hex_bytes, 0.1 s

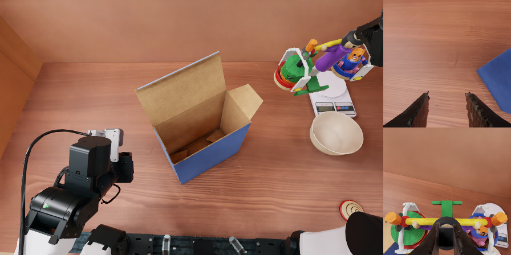R 293 263 310, -12 55 82, 98 -6 18, 14. L -212 543 184, 1 77 64, 100 0 -2, 35. Camera 752, -4 90 44, 100 4 0

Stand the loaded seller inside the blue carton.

81078977786284E7CDFFF8008008008008008009AF
